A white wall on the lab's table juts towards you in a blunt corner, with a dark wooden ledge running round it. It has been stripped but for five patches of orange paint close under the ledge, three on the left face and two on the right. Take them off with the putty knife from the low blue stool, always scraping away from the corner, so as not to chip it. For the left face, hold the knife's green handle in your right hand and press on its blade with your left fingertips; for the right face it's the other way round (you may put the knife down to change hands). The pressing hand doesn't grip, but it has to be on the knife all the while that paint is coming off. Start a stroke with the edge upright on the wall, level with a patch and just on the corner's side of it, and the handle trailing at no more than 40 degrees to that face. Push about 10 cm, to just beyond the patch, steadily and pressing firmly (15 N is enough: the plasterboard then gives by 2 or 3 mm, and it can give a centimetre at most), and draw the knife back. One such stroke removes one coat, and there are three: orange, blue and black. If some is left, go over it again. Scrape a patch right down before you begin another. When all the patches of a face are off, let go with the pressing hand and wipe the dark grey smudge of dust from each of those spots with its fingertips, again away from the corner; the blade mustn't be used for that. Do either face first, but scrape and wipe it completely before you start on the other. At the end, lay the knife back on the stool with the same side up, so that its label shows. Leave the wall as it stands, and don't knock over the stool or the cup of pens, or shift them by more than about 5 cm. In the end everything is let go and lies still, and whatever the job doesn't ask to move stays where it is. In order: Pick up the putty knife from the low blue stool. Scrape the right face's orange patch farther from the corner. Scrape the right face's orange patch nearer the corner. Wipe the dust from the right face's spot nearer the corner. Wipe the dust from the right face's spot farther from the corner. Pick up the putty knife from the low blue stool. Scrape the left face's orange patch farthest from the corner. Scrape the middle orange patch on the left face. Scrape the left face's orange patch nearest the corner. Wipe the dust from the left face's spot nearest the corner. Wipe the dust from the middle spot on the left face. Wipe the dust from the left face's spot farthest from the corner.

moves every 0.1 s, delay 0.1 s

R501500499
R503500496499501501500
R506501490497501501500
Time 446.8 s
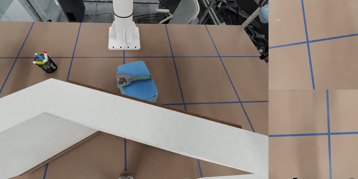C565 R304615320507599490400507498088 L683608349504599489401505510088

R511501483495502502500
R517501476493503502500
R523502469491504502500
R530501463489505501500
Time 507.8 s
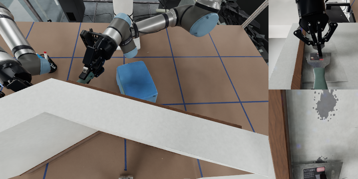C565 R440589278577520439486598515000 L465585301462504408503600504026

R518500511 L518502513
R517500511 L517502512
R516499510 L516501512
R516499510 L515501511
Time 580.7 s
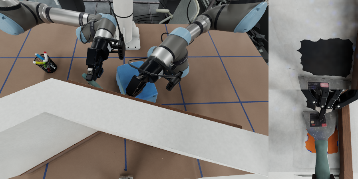C565 R468588300489500401500400500027 L496587281435521427486402485001

R492499498 L492501498
R497499495 L498502496
R500499493 L501501494
R507499492 L508501493
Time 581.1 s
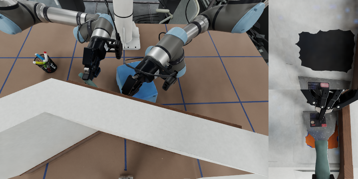C565 R465588300489500401500400500027 L494588281435521427486402484001

R513499491 L514500492
R519499491 L519499492
R516499493 L517499494
R518499494 L519500494
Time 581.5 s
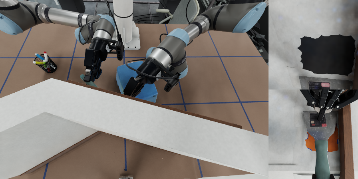C565 R467588299489500401500400500027 L496588280435521427486402484001

R519499494 L520500494
R521499493 L522499493
R517499494 L519499494
R519499494 L520499494
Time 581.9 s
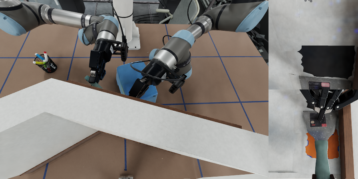C565 R472588298489500401500400500027 L500588279435521427486402484001

R519499493 L521499494
R521499493 L523499493
R517499494 L519499494
R518499494 L520499494
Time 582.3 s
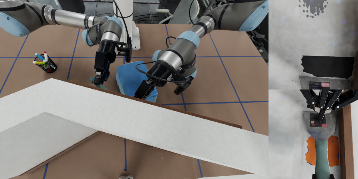C565 R476588296489500401500400500027 L504588277435521427486402484001

R519499493 L521499494
R521498493 L523499493
R518498494 L519499494
R519498494 L520499494
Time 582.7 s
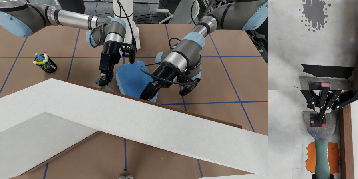C565 R480588295489500401500400500027 L509588276435521427486402484001

R519498493 L521499494
R521499493 L523499493
R517499494 L519499494
R515499498 L517499499
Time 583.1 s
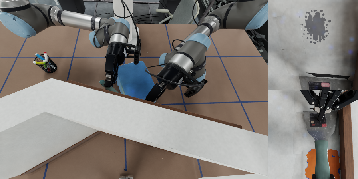C565 R485588294489500401500400500027 L513588275435521427486402484001

R512499503 L514499504
R503498505 L505499507
R495499507 L496499508
R487499508 L488500508
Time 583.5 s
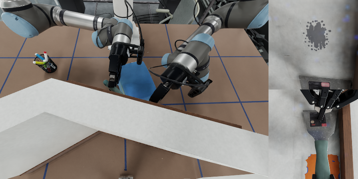C565 R487588294489500401500400500027 L516588276435521427486402484001

R481500508 L482501508
R478500507 L479501508
R477500507 L477500508
R477500507 L476500508
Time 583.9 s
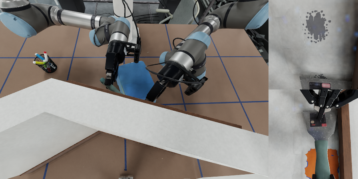C565 R484588296489500401500400500027 L513588277436521427486402484001

R477500507 L476500508
R480500506 L479500507
R481500505 L480499506
R482500505 L481499506
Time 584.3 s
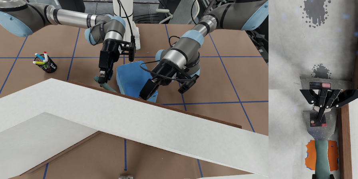C565 R478588298489500401500400500027 L507588279436521427486402484001

R482500505 L482499505
R483500505 L483500505
R484500504 L484500505
R486500504 L485500504
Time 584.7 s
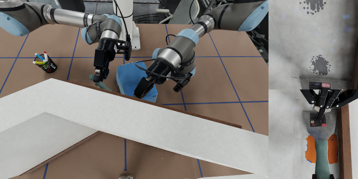C565 R474588299489500401500400500027 L503588280435521427486402484001

R487500503 L487500504
R488500503 L488500503
R489500503 L489501503
R490500503 L490501503
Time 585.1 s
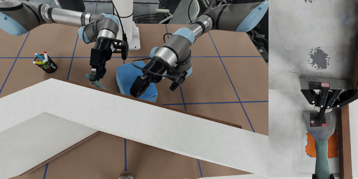C565 R471588300489500401500400500027 L500588281435521427486402484001

R491500502 L491501502
R492500502 L492501502
R493500502 L493501502
R494500501 L494501502
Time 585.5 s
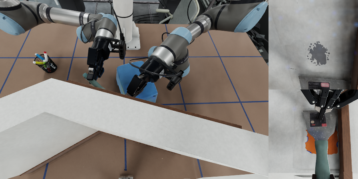C565 R469588300489500401500400500027 L497587282435521427486402485001

R494500501 L495501502
R495500501 L495501501
R495499501 L495501501
R496499501 L496501501
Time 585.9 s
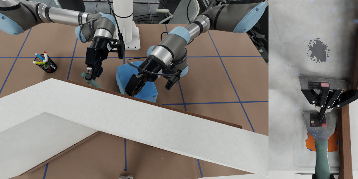C565 R468588301489500401500400500027 L496588282435521427486402484001

R496499501 L496501501
R496500501 L496501501
R496500501 L496501501
R496500501 L496501501
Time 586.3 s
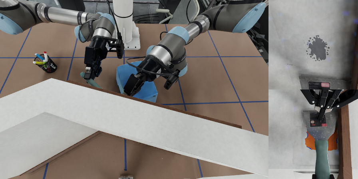C565 R466588301489500401500400500027 L495587282435521427486402485001

R496500501 L496501501
R496500501 L496501501
R496500501 L496501501
R496500501 L497501501
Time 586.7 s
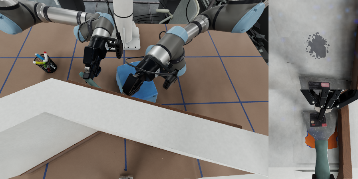C565 R465588301489500401500400500027 L494587283435521427486402484001

R497500501 L498501501
hold
hold
hold
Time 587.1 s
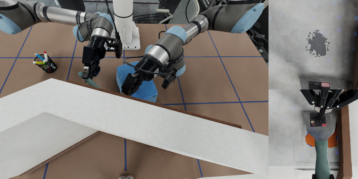C565 R465588302489500401500400500027 L493588283435521427486402484001

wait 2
R495500501 L495500501
R489500502 L489500503
R483500504 L483500504
R479500505 L479500505
R477500506 L477500505
R477500506 L476500505
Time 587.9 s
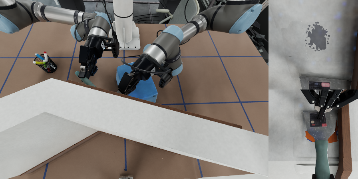C565 R461588302489500401500400500027 L490588284435521427486402484001

R480500505 L480500505
R480499505 L480500505
R480499505 L479500505
R479499506 L478500506
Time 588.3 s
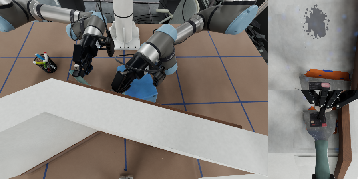C565 R456588304489500401500400500027 L485588285435521427486402484001

R478500506 L477500506
R477500506 L476500506
R477500506 L477500506
R480500505 L479500505
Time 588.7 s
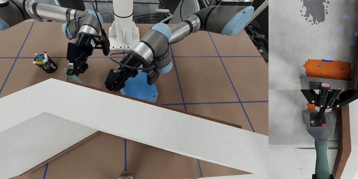C565 R451588305489500401500400500027 L479588286435521427486402484001

R481500505 L481500504
R482500504 L482500504
R483500504 L483500503
R485500504 L484500503
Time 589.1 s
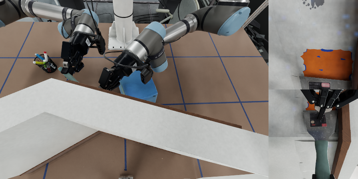C565 R446588306489500401500400500027 L475588287435521427486402484001

R486499503 L485500503
R487499503 L486500503
R488499503 L488500503
R489500502 L489500502
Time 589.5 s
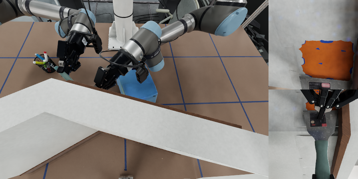C565 R443588307489500401500400500027 L471588288435521427486402484001

R491500502 L490500502
R492500502 L491500502
R493500502 L492500501
R493500501 L492499501
